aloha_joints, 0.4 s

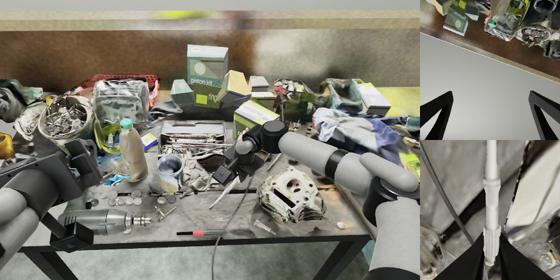R joints -69 30 -69 -77 -14 -6 -75, 513 -82 23, 0 1 -100, 71 70 1, 15. L joints 33 72 124 -139 19 -45 -79, 286 248 386, 93 -1 -38, -13 93 -34, 89. Camera -28 38 743, 70 -3 -72, -3 -100 1
[0.575, 1.258, 2.168, -2.424, 0.328, -0.780, -1.383, 0.99, -1.211, 0.518, -1.213, -1.341, -0.248, -0.106, -1.300, 0.16]

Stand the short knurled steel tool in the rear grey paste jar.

[0.588, 1.339, 2.049, -2.458, 0.287, -0.669, -1.272, 0.90, -1.310, 0.636, -1.228, -1.474, -0.132, -0.074, -1.351, 0.00]
